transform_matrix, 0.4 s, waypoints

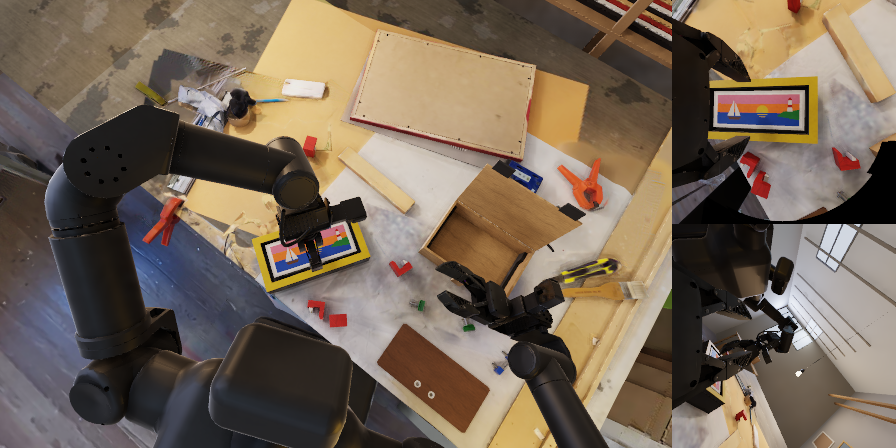R 337 -209 225, -1 92 40, 89 20 -42, 63. L 331 90 88, -1 2 -100, -77 -64 -1, 100. Camera 158 -38 957, 27 9 -96, 36 -93 1
right matrix: 0.464 0.886 -0.012 0.337 -0.350 0.196 0.916 -0.209 0.814 -0.421 0.401 0.225; gripper: 0.063
left matrix: 0.638 -0.770 -0.008 0.331 -0.770 -0.638 0.020 0.090 -0.020 -0.006 -1.000 0.088; gripper: 0.100

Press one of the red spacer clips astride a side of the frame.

left matrix: 0.639 -0.769 -0.008 0.331 -0.769 -0.639 0.018 0.089 -0.019 -0.005 -1.000 0.096
